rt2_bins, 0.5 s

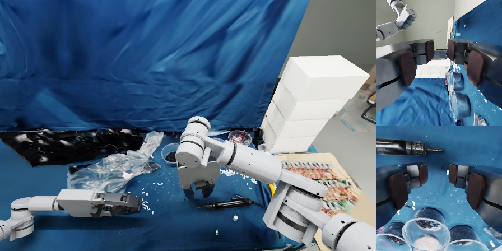R 428 -64 62, 1 -6 -100, -14 99 -6, 50. L 345 178 148, 1 -100 -1, 0 1 -100, 36. Base. Camera 58 1 864, 72 -1 -70, 0 -100 2

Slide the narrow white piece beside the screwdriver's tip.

0 131 134 126 128 128 130 130 128 128 128 128 128 128 166 128 128 128
